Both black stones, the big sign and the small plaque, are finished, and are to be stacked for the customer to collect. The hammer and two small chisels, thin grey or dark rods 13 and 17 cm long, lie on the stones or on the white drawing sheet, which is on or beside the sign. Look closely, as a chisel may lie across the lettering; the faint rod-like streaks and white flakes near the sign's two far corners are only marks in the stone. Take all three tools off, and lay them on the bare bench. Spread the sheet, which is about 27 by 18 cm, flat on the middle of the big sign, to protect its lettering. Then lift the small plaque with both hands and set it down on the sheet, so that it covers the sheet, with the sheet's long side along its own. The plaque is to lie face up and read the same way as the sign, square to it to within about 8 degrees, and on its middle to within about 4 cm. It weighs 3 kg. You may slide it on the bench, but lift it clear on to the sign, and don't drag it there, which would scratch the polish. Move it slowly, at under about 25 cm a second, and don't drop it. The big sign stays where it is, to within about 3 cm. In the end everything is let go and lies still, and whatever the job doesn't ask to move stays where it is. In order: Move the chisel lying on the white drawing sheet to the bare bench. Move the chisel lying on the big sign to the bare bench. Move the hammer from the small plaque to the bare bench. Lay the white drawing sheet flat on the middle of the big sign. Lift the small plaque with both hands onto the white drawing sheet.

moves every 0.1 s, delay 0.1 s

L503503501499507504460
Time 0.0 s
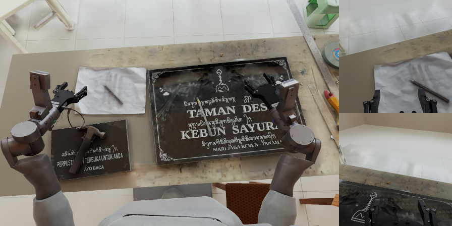C574 R573682336469528591594498533070e569675200 L405681325517555582598501479071e412673199

L507505501497514508460
L507508501496516510469
L506508502496517510488
L506508501496517510500
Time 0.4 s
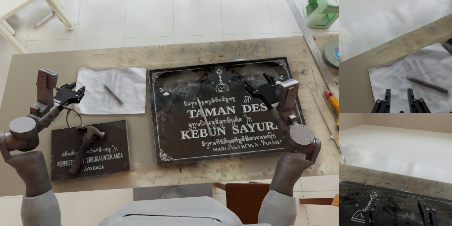C574 R573682336469528591594498533070e569675200 L409683326527561575590511458028e402669200

L505507501496516511500
L506508502496516511500
L507508502496517510500
L506507502496517510500
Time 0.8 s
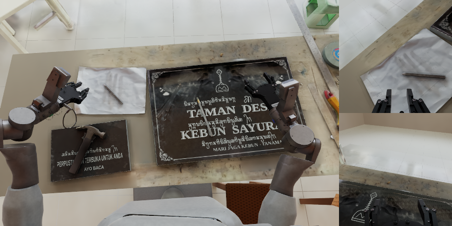C574 R573682336469528591594498533070e569675200 L412686326535568564575521437028e391661204

L505507502497516510500
L505507502497516510500
L506507501496516510500
L506506502496516510500e480475519
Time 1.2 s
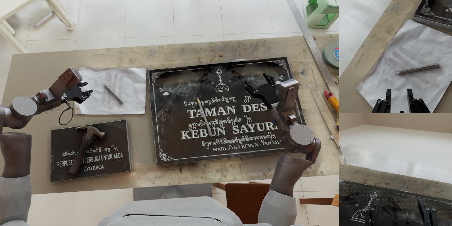C574 R573682336469528591594498533070e569675200 L415689326539576552555527421028e384654211

L506506503497517510500e481474520
L504507502497517511500
L505507502496516511500
L506506503496516510500
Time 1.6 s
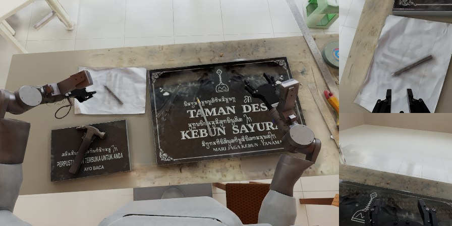C574 R573682336469528591594498533070e569675200 L418692327538584539529529409028e379646220

L507505504497516509500e494481524
L508505503497516509500e494480524
L504506502497517511500
L506505503497517510500
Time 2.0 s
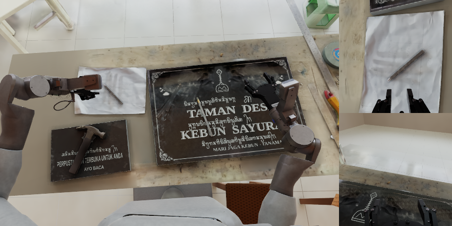C574 R573682336469528591594498533070e569675200 L420694327533590527502528404028e379641229

L509505504497516509500
L508505503497516509500e502484525
L508506503497517510500e499476526
L504506503497517511500
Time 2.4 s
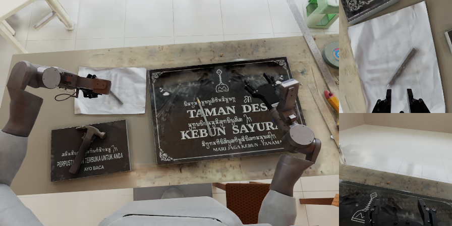C574 R573682336469528591594498533070e569675200 L424697328526595516476523406028e381637239

L505505503496516510500
L507505503496516510500
L506505503497517510500
L505506502497517510500
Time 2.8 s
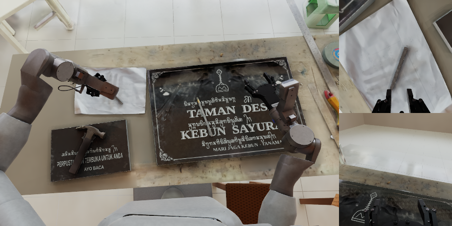C574 R573682336469528591594498533070e569675200 L427699328515599507451514414028e383628248

L505507502497517510500
L504507502496517510500
L503507502496516511500e514481523
L502509502498509507500
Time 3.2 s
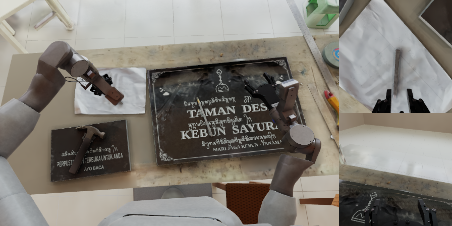C574 R573682336469528591594498533070e569675200 L428702328502600500431501427028e388623256

L503510502500503502500
L501511500
L502510500e502489505
L501509500e503485507
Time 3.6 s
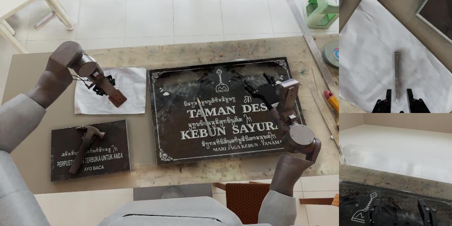C574 R573682336469528591594498533070e569675200 L430706329502600500429501429028e390620259

L497506501
L499506501
L502507501
L501506500e503491505
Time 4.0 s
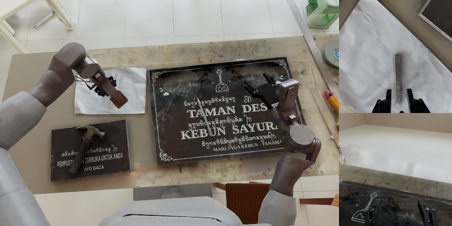C574 R573682336469528591594498533070e569675200 L430708329500600500429501429028e391617260

L500504499e502490504
L497500501
hold
hold
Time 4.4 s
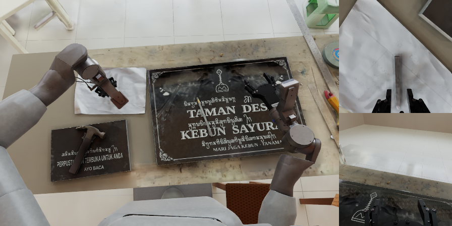C574 R573682336469528591594498533070e569675200 L429709329500600500429500429028e392616261

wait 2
L501503500
L501505501500501500500
L500505500
L499505500e503493504
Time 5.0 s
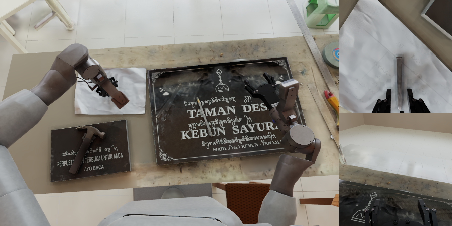C574 R573682336469528591594498533070e569675200 L430710330500600500429500430028e392615262

L499507500e504491505
L497505500
L498504499
L500504500
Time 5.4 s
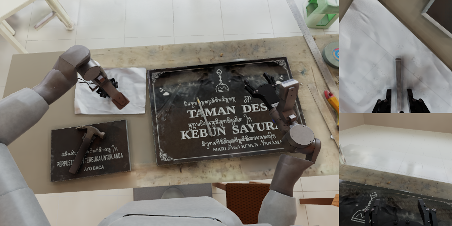C574 R573682336469528591594498533070e569675200 L430712329500600500429500430028e393614263

L500504500
L500505499e503495503
L500505499e503493504
L500500500
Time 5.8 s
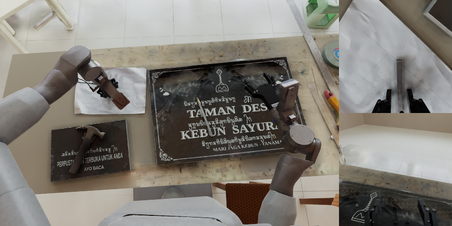C574 R573682336469528591594498533070e569675200 L430714330501600500429501430028e394613263

hold
hold
hold
L500501500500500500485
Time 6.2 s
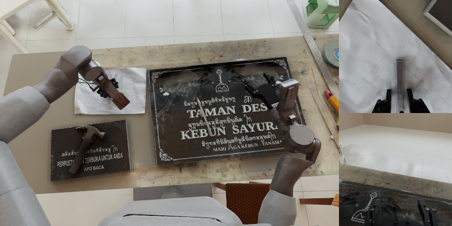C574 R573682336469528591594498533070e569675200 L430713330500600500429500430028e394612264

L500500500500500500485
L500500500500500500490
hold
L500501500
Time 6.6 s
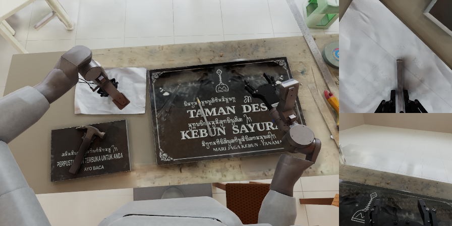C574 R573682336469528591594498533070e569675200 L430713330500600500429500430013e394612264

L500503500
L500502500500500500487
L500501500500500500487e501496501
L499501500500500500493
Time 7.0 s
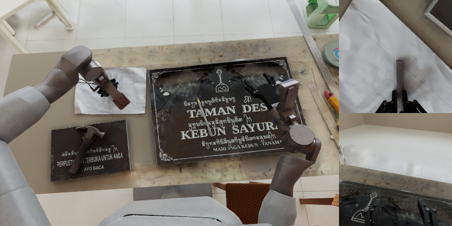C574 R573682336469528591594498533070e569675200 L430714330501600500429501430008e395612264

L499500500500500500493
L499500500500500500493
hold
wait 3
R495501497502493495460 L500486500
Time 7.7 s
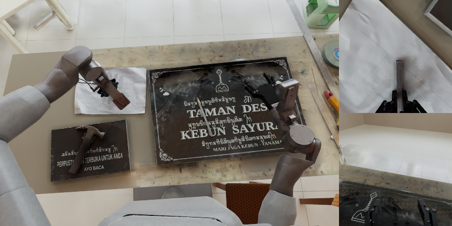C574 R573682336469528591594498533070e571674200 L430714330501600500429501430008e394610264

R491503494504487491460 L500472500
R491506492503484488470 L493468501
R490507492503484488489 L485472500501502500493
R491506492504484488500 L474484497500503500493
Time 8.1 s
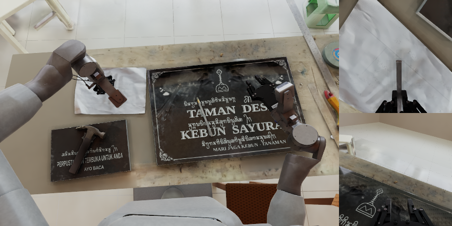C574 R568683334454529584584482551028e578672200 L427704329500600500428500430008e391607262

R490507492503484488500 L470494497501503500493
R490506492503484488500 L465499497501503500493e490492490
R490504493504484489500 L466499496500503500493e492492491
R491505493504484489500 L464498497500502500493
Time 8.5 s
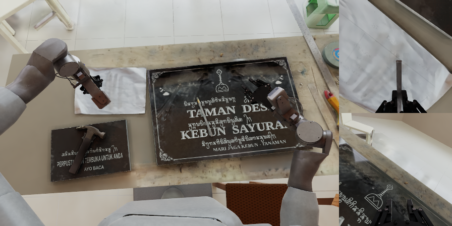C574 R564685330441533573566467568027e587669203 L414703328501600500424501435008e387604258

R491505493504484488500 L465499497500503500493
R490504493504484488500 L464499496500503500493
R490504493504484488500 L465499497500503500493
R490504493504484488500 L465499497501502501493
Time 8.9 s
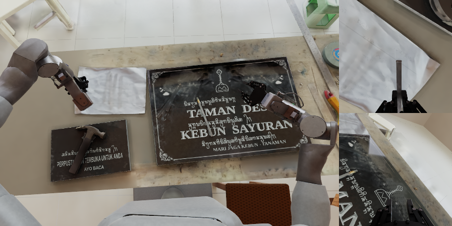C574 R559687327431541560542454578027e595665207 L400702327501600500421501439008e384604254

R490504493504484488500 L466500497501502501493
R490504493505484489500e525481515 L466500495500503500493
R491504493505484489500e527478516 L465500496500503500493
R492506492504484488500 L465501496500502500493
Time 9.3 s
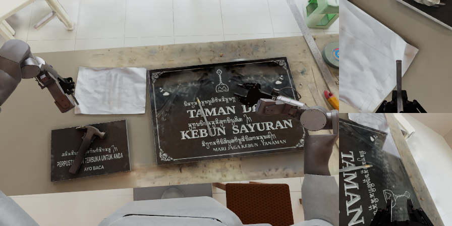C574 R555688324426549547515444582027e602660213 L387702326500600500418501443008e382605252

R490505492504484488500 L465502496500502500493
R490504493504484488500e518480520 L469511496500502500493
R490503494504484488500e519476521 L474519496500502500493
R492504493504483488500 L487523498
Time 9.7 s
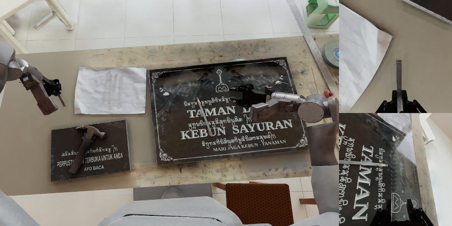C574 R550690321426559532486440579027e609653220 L373706325500600500416500446008e382608252

R491504492504483488500 L496522500
R491503494505484488500e509482521 L501517501
R490502494505484489500e510480521 L501512500
R492503493505484488500 L501507501
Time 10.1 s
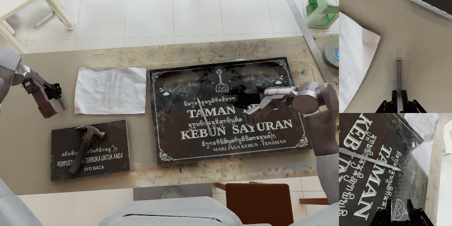C574 R546692318431570519458441569027e612647228 L372713325500600500416500446008e384612254

R491502493505484488500 L501504502
R489501494505483489500e500489522 L502502502500500500515
R487501494505483489500e500487523 L503500502500500500515
R491502495505484488500 L502498501500500500512
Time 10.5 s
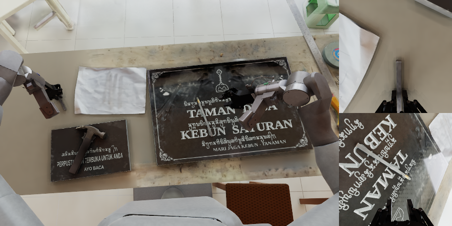C574 R543694315441580508434447553027e612644236 L372714325500600500416500446019e384612254

R490501494505484489500 L502496501
R489501495504486491500 L503482501
R489501495504487492500e498489518 L502468500
R491501496503489493500e500485517 L502464501
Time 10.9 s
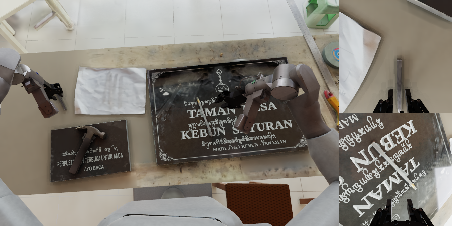C574 R539695312452588501418455535027e610642243 L372708324500600499416500446022e382609252

R495501495504487490500 L510470492502506500529
R492502495505485489500 L518475483503512500529
R490500496503490494500 L514486487502509499519
R493500497502491494500e498486515 L517494485502509499500
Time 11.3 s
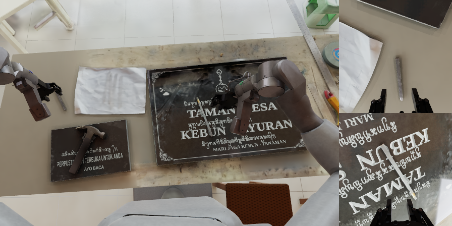C574 R536696310463593498409464519027e609638250 L376699320500600502411501454050e376603244

R494502496503488492500e497482518 L523498478502513500500
R495501497503489493500 L523498480502512499500e490494478
R494500497504490493500 L523498481502513499500
R492501495504488492500 L523498476503515500500
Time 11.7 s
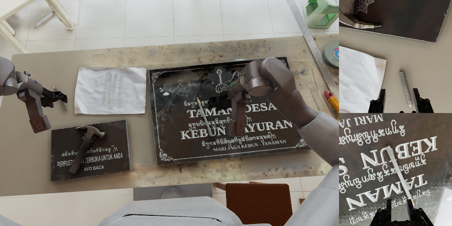C574 R534697309474596496404474505027e608633256 L383698311500600504404501471050e372602235

R492501495503489493500e494483517 L522499478502512500500
R494501497503489492500 L523498479502512499500
R494502497504488491500 L525498477503515500500
R493501497503489493500 L523499478502512499500
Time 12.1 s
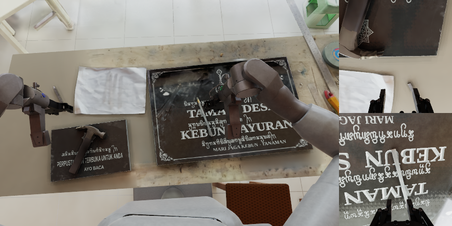C574 R532698307486599497402485488027e605628262 L391698301500600507401501490050e369603226

R494502497503489493500 L524499478502512499500
R495503497504487491500 L524498476503515500500
R495503497503489492500e488483516 L523498479502512499500
R495508498502493495500 L522498480502511499500
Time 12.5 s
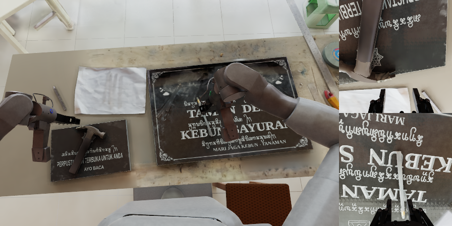C574 R529700305497600498404496472027e601624268 L399698292502600509400502507050e367604218

R496514499502496497500 L521498480502512500500
R496516496500497498500 L521499480502511500500
R497511496e495489507 L514499487502508500500
R499505498e497482507 L512501489501506499500
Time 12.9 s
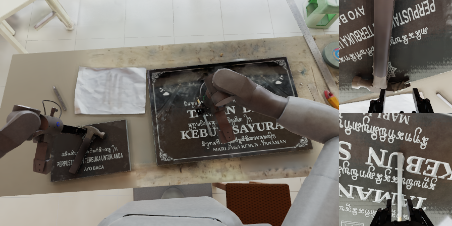C574 R527705304499600499405498468027e598622271 L405698285503599512402501521050e366605212

R503500503 L510503490500506499500
R501499502 L510503490500505500500
L508503491501504500500
Re497482505 L507502494501504500500
